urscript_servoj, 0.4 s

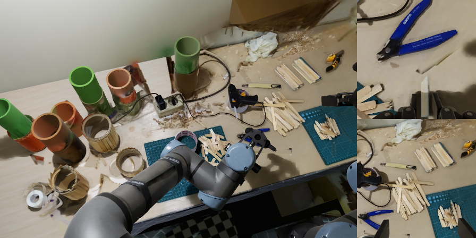R joints -83 -51 -130 -61 82 15, 356 -516 307, 47 -9 -88, -17 -99 1, 87. L joints -143 -129 -96 -24 89 2, 334 -286 17, 21 -30 -93, -83 -56 0, 23. Camera 94 20 1010, 41 -11 -90, -26 -96 0
servoj([-1.4446, -0.8941, -2.2692, -1.0699, 1.4233, 0.2534]) # right
rq_move(2) # right
servoj([-2.4986, -2.2439, -1.6761, -0.4151, 1.5570, 0.0387]) # left
rq_move(187) # left

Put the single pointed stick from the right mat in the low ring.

rq_move(0) # right
servoj([-2.4995, -2.2538, -1.6704, -0.4074, 1.5583, 0.0391]) # left
